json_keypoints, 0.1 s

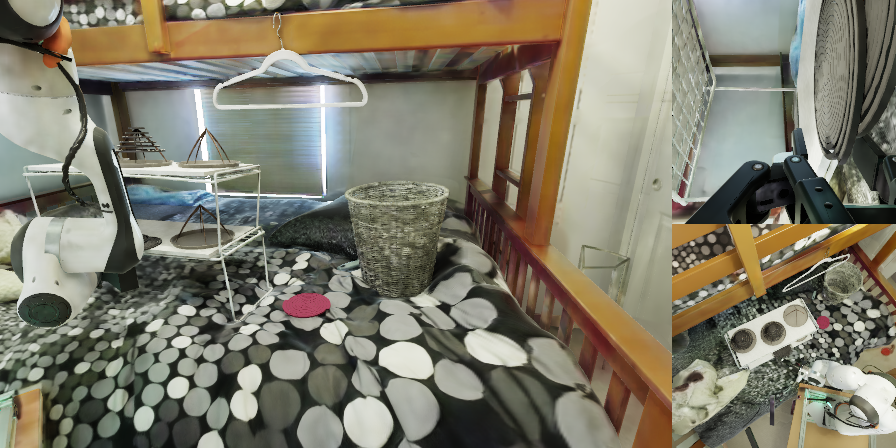R 507 -251 281, 96 -28 -3, -2 3 -100, 38. Camera -498 -238 587, 77 -56 -31, -60 -80 -2
{"arm": {"points": [391.8, -217.1, 285.1, 507.6, -251.5, 310.3, 506.3, -249.7, 252.5]}}

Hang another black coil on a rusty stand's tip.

{"arm": {"points": [390.6, -215.3, 285.3, 506.4, -249.9, 310.5, 505.1, -247.7, 252.7]}}
